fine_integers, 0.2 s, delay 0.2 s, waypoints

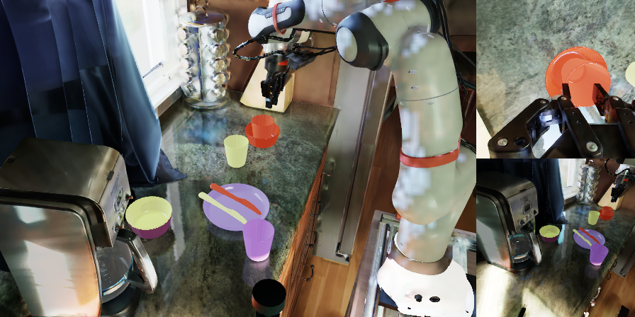R 495 -401 144, 1 14 -99, 19 97 14, 34. Camera 125 811 835, 30 -75 -59, -93 -37 0
49512,-40148,14433,2942,31197,2161,3385

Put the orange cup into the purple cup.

50763,-41910,13826,2802,31143,1822,3393
